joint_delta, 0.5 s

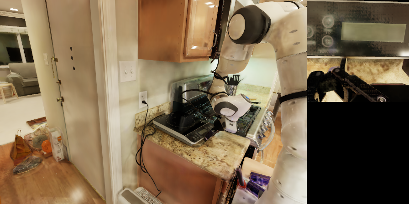R joints -16 22 -26 -141 106 158 49, 339 -343 19, 43 -8 -90, -18 -98 0, 87. Camera 134 526 533, 56 -76 -33, -80 -60 3

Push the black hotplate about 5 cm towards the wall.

R499500506502496506508501
